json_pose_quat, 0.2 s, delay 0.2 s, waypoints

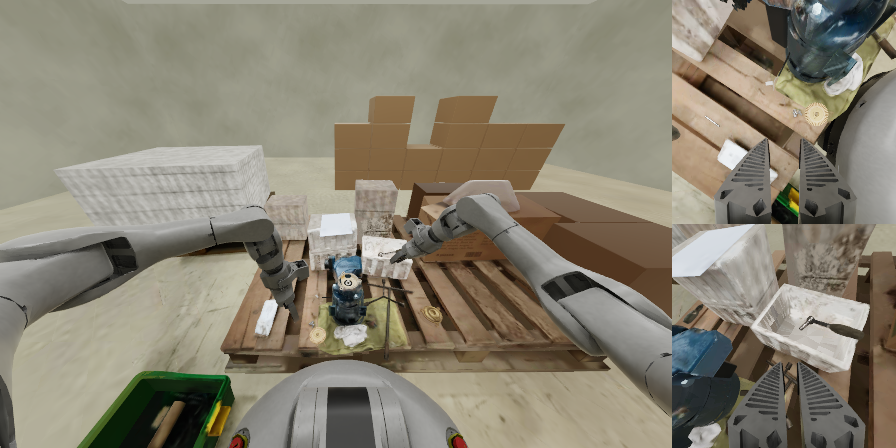R 660 -231 165, 45 29 -85, 37 -92 -12, 23. L 468 184 91, 9 -8 -99, -82 -57 -3, 55. Base. Camera 36 26 707, 87 0 -50, 0 -100 0
{"right": {"position": [0.660, -0.231, 0.165], "rotation": [0.108, -0.947, -0.166, -0.255], "gripper": 0.023}, "left": {"position": [0.468, 0.184, 0.091], "rotation": [0.016, 0.883, -0.465, 0.058], "gripper": 0.055}, "base": [0.000, 0.000, 0.000]}

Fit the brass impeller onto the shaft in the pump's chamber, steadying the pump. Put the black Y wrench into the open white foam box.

{"right": {"position": [0.648, -0.206, 0.145], "rotation": [0.078, -0.968, -0.082, -0.226]}, "left": {"position": [0.442, 0.152, 0.085], "rotation": [0.011, 0.815, -0.578, 0.020], "gripper": 0.056}}
